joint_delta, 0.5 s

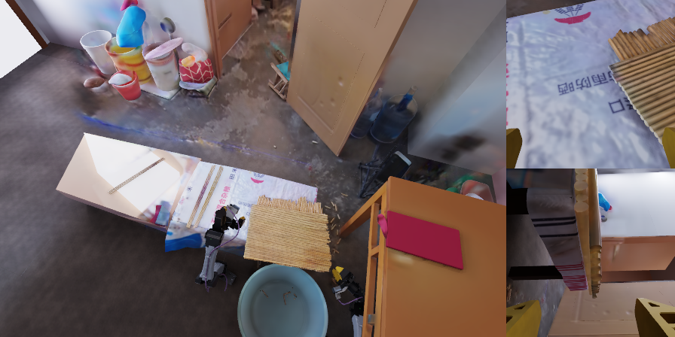R joints 11 73 50 22 -62 -90, 310 -192 334, 30 95 0, 1 0 100, 59. L joints 17 66 101 -68 15 11, 273 437 425, 85 -1 -53, -3 -100 -2, 93. Camera -134 70 1772, 45 28 -85, 52 -85 0

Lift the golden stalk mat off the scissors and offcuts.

R627498497503631503499
